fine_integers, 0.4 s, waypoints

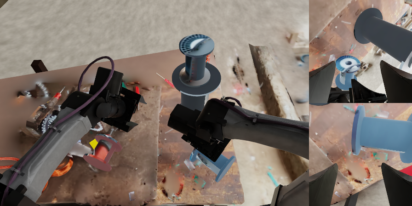R 218 -112 156, 41 -21 -89, -73 -66 -18, 71. L 335 75 239, 54 -28 -79, 60 -53 60, 73. Camera -118 25 823, 64 -1 -77, -14 -99 -10
21831,-11155,15551,27512,-12817,7448,7124,33519,7460,23887,23177,11149,5263,7268

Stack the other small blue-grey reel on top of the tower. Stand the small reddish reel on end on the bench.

23468,-9569,14151,25010,-12589,7098,7170,33367,13541,21887,24954,13085,6117,7193
